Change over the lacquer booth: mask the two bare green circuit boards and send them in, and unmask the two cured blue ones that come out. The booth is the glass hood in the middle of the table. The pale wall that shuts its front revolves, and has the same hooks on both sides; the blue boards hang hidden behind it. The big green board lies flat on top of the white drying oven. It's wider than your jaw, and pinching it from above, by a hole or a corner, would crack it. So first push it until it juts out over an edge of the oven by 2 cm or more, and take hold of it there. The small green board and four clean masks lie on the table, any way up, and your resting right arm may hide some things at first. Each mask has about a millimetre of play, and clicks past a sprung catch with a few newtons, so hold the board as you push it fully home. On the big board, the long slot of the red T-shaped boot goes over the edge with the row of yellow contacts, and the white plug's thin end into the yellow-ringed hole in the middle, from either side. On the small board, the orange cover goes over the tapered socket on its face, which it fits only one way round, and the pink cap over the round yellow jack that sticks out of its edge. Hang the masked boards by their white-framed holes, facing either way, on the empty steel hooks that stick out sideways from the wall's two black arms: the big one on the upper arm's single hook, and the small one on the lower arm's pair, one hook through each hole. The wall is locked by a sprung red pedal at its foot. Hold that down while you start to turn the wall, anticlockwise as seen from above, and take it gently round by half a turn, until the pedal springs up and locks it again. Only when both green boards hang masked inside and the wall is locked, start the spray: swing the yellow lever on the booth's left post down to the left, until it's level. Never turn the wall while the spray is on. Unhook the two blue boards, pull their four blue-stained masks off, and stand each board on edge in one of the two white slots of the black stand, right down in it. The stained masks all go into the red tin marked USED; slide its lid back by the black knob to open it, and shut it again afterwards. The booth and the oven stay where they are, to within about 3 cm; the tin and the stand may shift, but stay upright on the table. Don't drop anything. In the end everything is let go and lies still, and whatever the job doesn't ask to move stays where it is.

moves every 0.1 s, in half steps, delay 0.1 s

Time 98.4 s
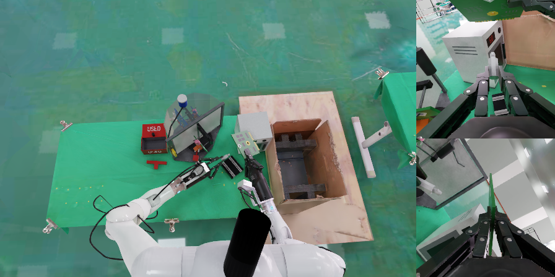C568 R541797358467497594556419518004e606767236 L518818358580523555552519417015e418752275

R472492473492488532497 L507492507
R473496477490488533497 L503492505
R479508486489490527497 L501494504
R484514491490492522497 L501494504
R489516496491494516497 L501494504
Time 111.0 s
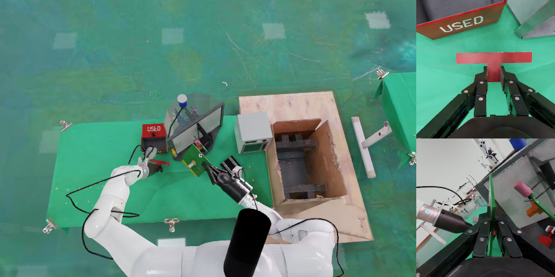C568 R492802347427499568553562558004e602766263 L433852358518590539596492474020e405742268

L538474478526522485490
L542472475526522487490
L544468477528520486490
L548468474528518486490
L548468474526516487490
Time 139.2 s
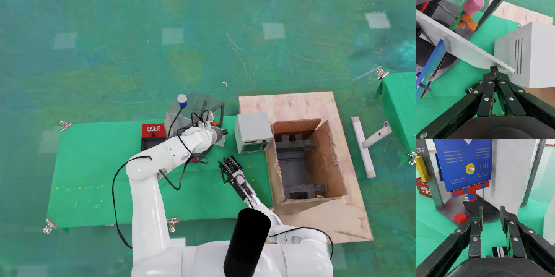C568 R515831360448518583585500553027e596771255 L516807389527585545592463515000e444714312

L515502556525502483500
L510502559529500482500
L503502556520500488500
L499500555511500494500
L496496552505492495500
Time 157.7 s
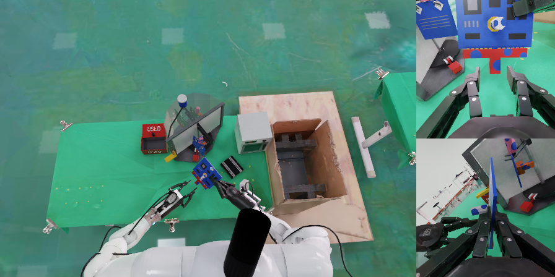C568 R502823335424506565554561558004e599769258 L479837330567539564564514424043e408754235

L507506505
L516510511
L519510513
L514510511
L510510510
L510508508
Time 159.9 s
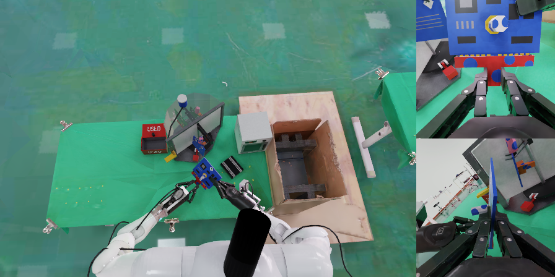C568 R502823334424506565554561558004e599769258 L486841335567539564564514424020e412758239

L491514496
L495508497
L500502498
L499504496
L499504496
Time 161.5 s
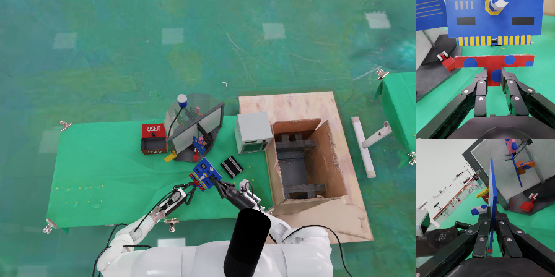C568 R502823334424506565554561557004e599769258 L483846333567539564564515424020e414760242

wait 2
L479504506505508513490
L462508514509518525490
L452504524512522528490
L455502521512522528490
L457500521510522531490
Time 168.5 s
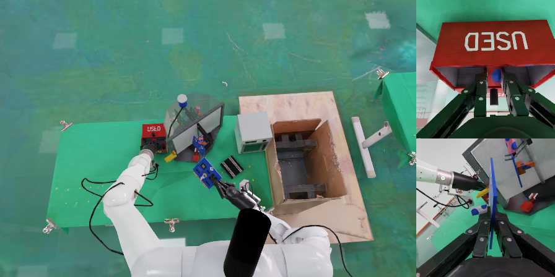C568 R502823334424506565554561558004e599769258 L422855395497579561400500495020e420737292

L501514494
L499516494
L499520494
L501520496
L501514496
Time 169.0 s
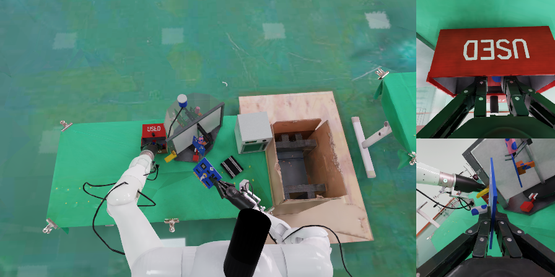C568 R502823334424506565554561558004e599769258 L422858396497579561400500495020e422739292

L501508494
L499504494
L499504494
L497504495
L495504495
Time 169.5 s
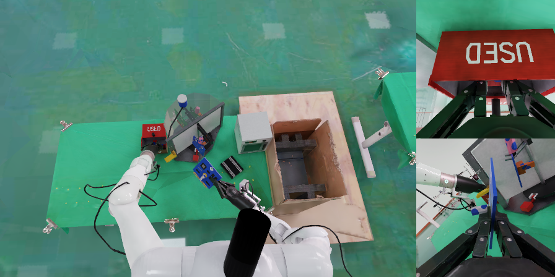C568 R502823334424506565554561558004e599769258 L423859395497579561400500495020e423739292

L497504495
L497504496
hold
hold
hold
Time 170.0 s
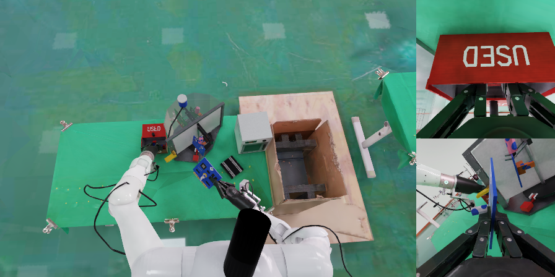C568 R502823334424506565554561558004e598769258 L422859395497579561400500495020e423739292

hold
R487518509500498492497 L502500500500500500514
R474536515499498486497 L500500500500500500510
R473534518499498486497 L500500500500500500508
R473528516500500488497
R478522514500500490497 L500478500
R480516510501500494497 L500456500
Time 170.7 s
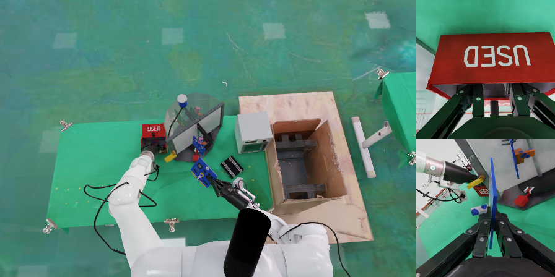C568 R497832338425516564561554558004e597769260 L423859394497580560400501494029e421738292

R484512509501500496497 L495440507
R483510507499500496497 L491440506
R485508507499500496497 L493442504
R485506507499500496497 L493442504
R485506505 L497464476498494488500
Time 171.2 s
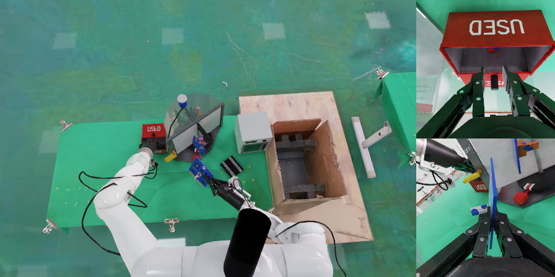C568 R494835339426520564564550559004e595770261 L423845394497579561400500495029e412731289

R485502505502500498497 L502486449493488477500
R487504505 L499498435491486473500
R487504505500500498497 L504498438493486473500
R491502504 L506496440494486471500
R495498503 L508500435494486471500
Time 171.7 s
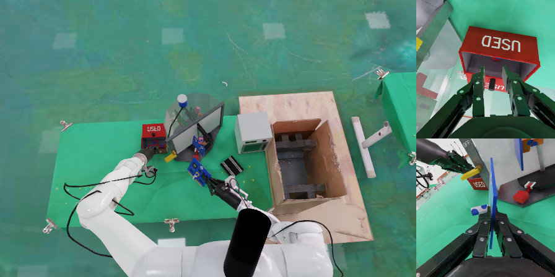C568 R491837340426521564565548559004e594770262 L425843379510582556404522485029e403725280

R496498503 L508502435492482471505
R496498501 L514502436493486473505
R496496501 L519500443495486473506
R498498500 L521504443494484471500
L530504447494484471500
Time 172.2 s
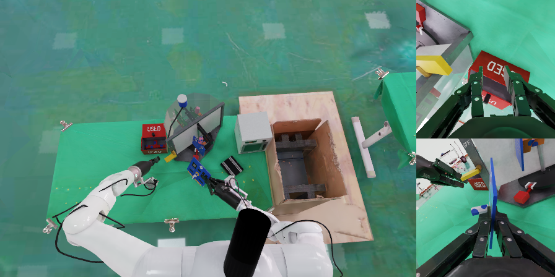C568 R491837341426521564565549559004e594770262 L430844363524581553414543473035e396725268

L534504446492484471500
L541500451494486471500
L544498455494486469500
L550494462494486469500
L551488470494486469500
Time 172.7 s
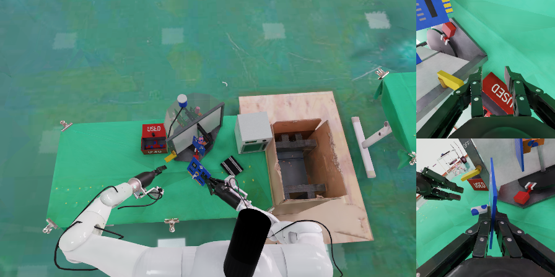C568 R491837341426521564565549559004e594770262 L441844351539576552433562460035e394730257

L556484473494486469500
L560484476494486469500
L565482477494488469500
L567478477496488468500
L559480480496488470500
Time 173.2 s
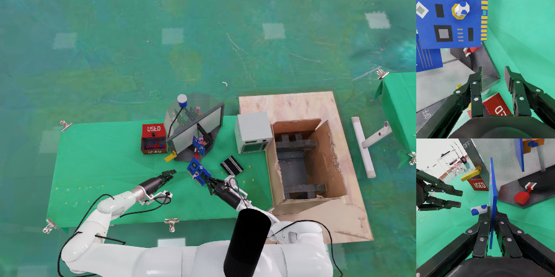C568 R491837341426521564565549559004e594770262 L456840344552566554457575450035e395736249

L555482481497490472500
L544484487497490476500
L537488489496492480500
L531488492497494484500
L527488493499494486500
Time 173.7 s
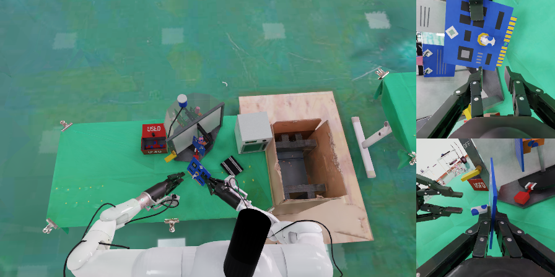C568 R491837341426521564565549559004e594770262 L467837340560556556477580445035e398742244

L521492494500496488500
L519494494498496490500
L514492499498496492500
L514492497500498492500
L512492498500498492500
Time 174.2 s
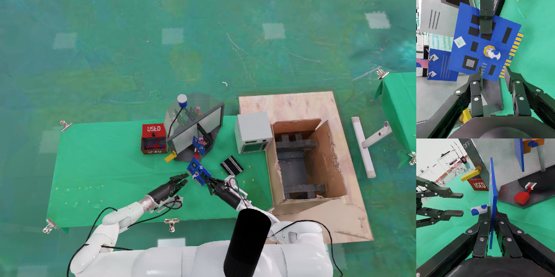C568 R491837341426521564565549559004e594770262 L472835339563551558486581443035e400744241

L512494498499496494500
L514494497499496494500
L514494497501496494500
L508496500
L502496502
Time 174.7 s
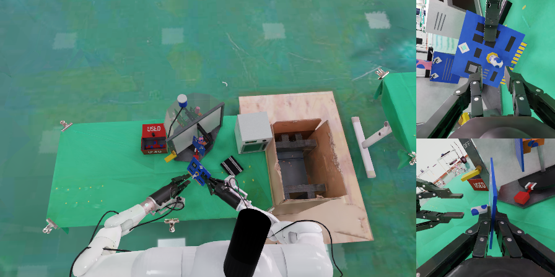C568 R491837341426521564565549559004e594770262 L475835337564549559491581443035e401746239

L499496504
L498496502
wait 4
L509506506
L518512511
L520514510
L518514509
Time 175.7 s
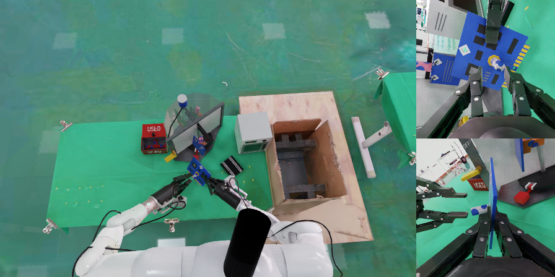C568 R491837341426521564565549559004e594770262 L477835339564548560491582443035e402748240

L514512509
L512510508
L510508508
R496496499 L512508510
R493494497 L514506511
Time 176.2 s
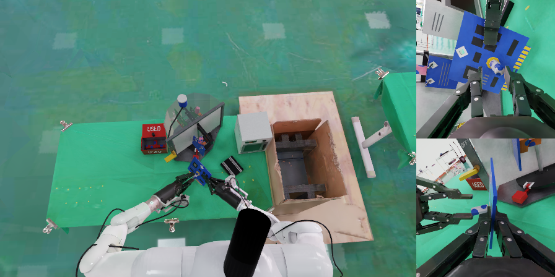C568 R492838341427522564566548558004e594770262 L479838341564549560491582443036e405751242

R491492496 L514506511
R488492492 L511504506502500498464
L504502501500500498464
R507504503 L502502500500500500476
R505502503 L502500502500500500484
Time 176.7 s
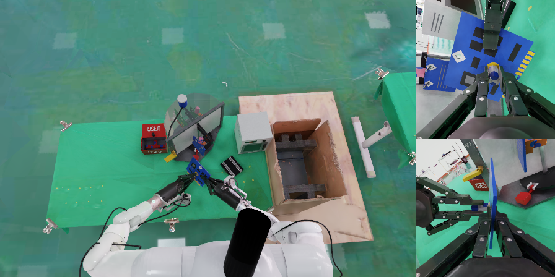C568 R490836340426521564564549559004e594770262 L481839342564548560492582443017e406752243

R504504501 L502500502500500500484
R504504501 L500500500500500500484
R502502502
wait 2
L497498496
L493496493
L490494492
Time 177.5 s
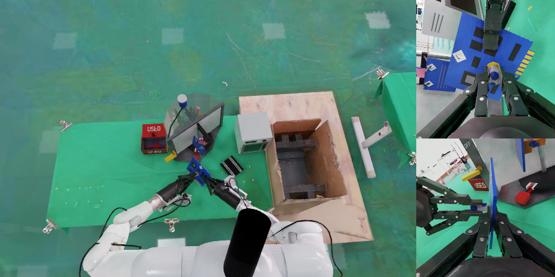C568 R491837340426521564564549559004e594770262 L481839342564548560492582443017e406752242

L493492493
L493492493
L490492492
L490494492
L490494492
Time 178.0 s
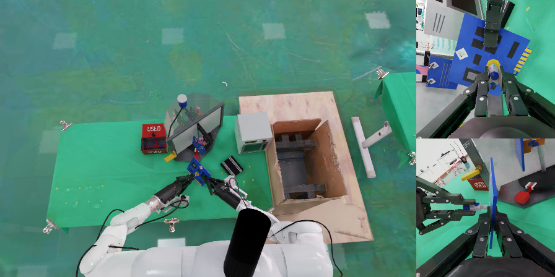C568 R491837341426521564565549559004e594770262 L479837340564548560492582443017e404750241

L490492492
L490494492
L495496495
hold
hold
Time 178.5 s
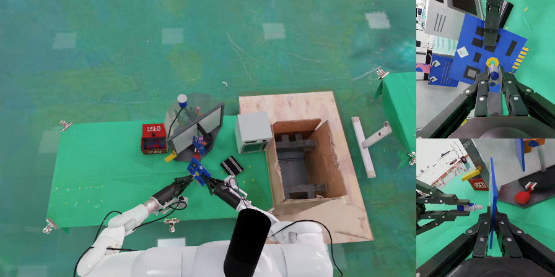C568 R491837341426521564565549559004e595770262 L478836338564548560492582443017e403748239

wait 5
R529502500507502493497 L476490515494488491490
R557506501513502485497 L455478529486476482490
R576514501513504481497 L446474535486472480490
R574512502514506479497 L450474534488472480490
R571510500513506481497 L450476534488472480490
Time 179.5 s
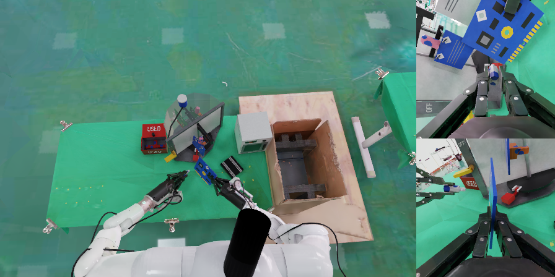C568 R503837341430523568571533562004e600768258 L468831345559545567514576436017e401746238

R573512500513506481497 L450476534486472480490
R570508503513504481497 L450476534486470480490
R563506500511504484497 L450478534486470480490
R553506502509504486497 L450480534486472480490
R545506499508504488497 L450480536486472482490
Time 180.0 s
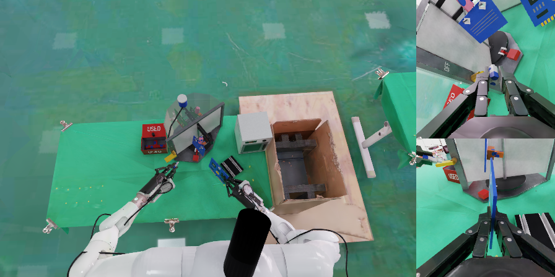C568 R519839341437526573577515562004e606766253 L455825354548545575545562435017e399743236

R536504499506504491497 L453484540486470482490
R533504500504504491497 L453490540484472481490
R526504499505502493497 L454498544482472483490
R522504500503502495497 L454500548483472485490
R518504498503500495497 L462508546482474483490
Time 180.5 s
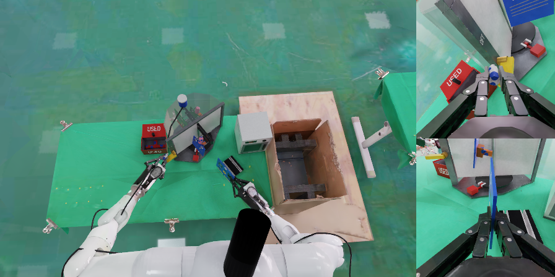C568 R526839341440526576579506560004e608765250 L442823365535549580570542443017e397739241

R516502501503500495497 L462514546480474483490
R518504500503502493497 L466522543481474485490
R516504499 L469524541479474488490
R516504499501502496497 L477528537477474488490
R516504501 L477524537477474488490
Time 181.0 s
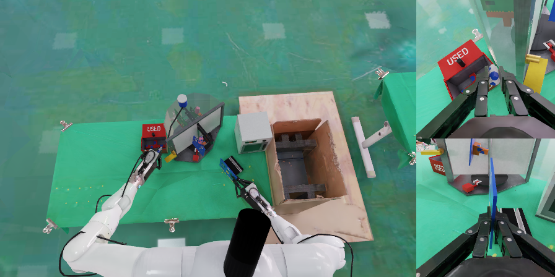C568 R529840341442526577580501560004e609765249 L434829376523561576587521456017e396734255

R510502500 L480522533477474488490
R506502499 L483520530476472491490
L487518527476474492490
L492514524478476494490
L492512520481476496490
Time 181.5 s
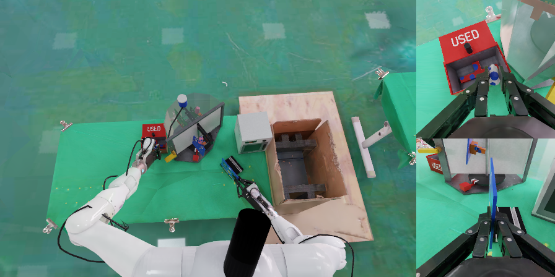C568 R531840341443526577580501559004e609765249 L429835382512574566597506476017e399726273

L495510517483478495490
L497510515487480496490
L496508513487482498490
L500508510487484498490
L501504516487484498490
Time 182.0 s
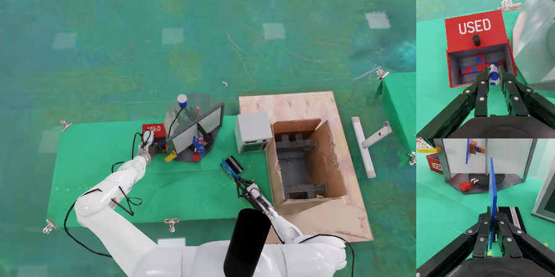C568 R531840341443527577580501559004e609765249 L428837385503582558600501492017e405722285

L500508512487482498490
L501506514487480496490
L502504508491490498490
L503498505
hold
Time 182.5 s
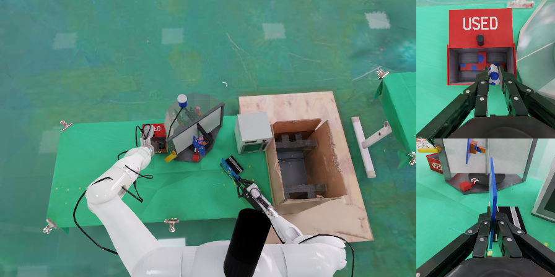C568 R531840341442527577580501560004e609765249 L428839387499587549600499505017e412720294

hold
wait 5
R500502518 L497522507
R500504539502498498497 L494544513
R495502546 L500552510
R494500540 L507546513
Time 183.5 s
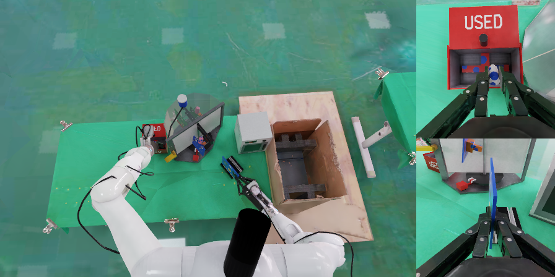C568 R532841347442527577580499560004e608765252 L426845389498587549600500504017e416724295

R492510522 L506538511
R494516511 L505534507
R493516504 L504526507
R493512504 L505522505
R494510501 L505518505
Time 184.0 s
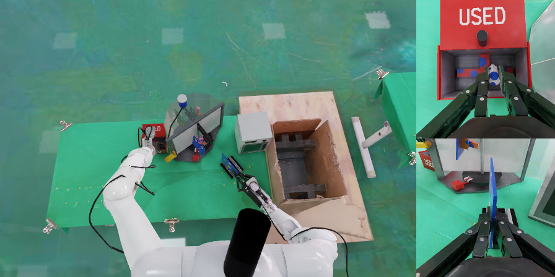C568 R531845350442527577580499560004e603767255 L426853392498587550600500504017e422731297

R492508502504500497497 L505516503
R494504501 L504510501
R491502498503500495497 L504510501
R491502498507500493497 L502514502
R493504497507502493497 L505516503
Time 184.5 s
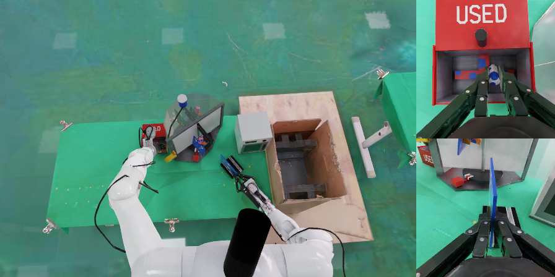C568 R530846349443527578579494560004e600769255 L426856393498587550600500504017e425734297

R491504498507500493497 L503516504
R494504499 L504510501
L504506497
L502502498
L502502498
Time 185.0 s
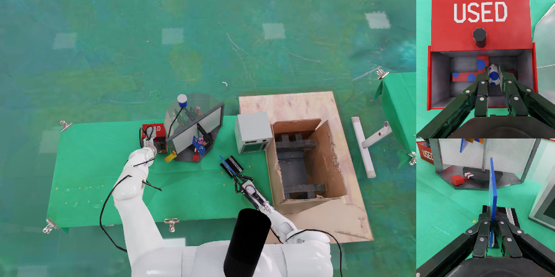C568 R529846349444526579579489560004e598770253 L427858393498587550600499504017e427736298

L502502498
L502502498
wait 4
R500502498500500500515 L500500498500498502514
R500502498500500500515 L500500500500498502510
R500498500500500500512 L499498504500504502508
R500494502 L499498504
R505496503 L504502497
